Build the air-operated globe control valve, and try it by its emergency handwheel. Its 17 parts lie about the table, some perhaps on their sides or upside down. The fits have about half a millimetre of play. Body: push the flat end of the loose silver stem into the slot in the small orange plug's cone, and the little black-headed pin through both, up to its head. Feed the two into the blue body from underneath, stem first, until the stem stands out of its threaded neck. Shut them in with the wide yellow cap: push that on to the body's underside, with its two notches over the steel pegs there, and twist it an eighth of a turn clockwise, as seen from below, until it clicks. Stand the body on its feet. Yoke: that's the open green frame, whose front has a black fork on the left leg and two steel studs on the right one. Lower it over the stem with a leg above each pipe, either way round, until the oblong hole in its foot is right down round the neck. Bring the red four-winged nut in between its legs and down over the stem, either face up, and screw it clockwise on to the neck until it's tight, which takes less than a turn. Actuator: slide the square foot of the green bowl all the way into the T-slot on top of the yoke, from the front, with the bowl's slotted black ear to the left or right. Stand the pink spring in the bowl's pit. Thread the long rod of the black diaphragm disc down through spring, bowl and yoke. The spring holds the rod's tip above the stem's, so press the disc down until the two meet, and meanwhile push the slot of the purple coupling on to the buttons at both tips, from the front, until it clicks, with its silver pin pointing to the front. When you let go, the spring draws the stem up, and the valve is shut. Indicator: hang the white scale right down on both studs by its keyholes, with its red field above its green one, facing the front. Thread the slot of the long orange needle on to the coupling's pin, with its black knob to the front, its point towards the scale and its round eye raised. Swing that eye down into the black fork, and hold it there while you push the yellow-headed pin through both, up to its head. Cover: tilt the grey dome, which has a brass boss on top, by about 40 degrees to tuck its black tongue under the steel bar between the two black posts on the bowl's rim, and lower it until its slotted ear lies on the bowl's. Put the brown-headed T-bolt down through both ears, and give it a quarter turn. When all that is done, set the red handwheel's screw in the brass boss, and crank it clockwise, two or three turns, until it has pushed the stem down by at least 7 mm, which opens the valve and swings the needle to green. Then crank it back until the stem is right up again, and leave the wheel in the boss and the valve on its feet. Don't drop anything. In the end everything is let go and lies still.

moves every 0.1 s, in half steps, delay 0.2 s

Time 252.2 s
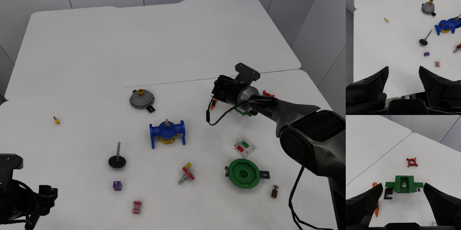C553 R562655387548571551573500431098 L426630296501587550600499500072

R510502503
R510500503
R510500503
R508500503
R504500502
R502500500
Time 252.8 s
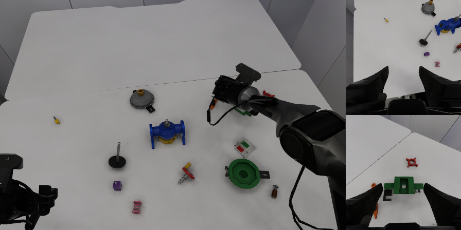C553 R563655388549571550572500431098 L426630296501587550600499500072

hold
hold
R500498502500500500460
R500500500500500500460
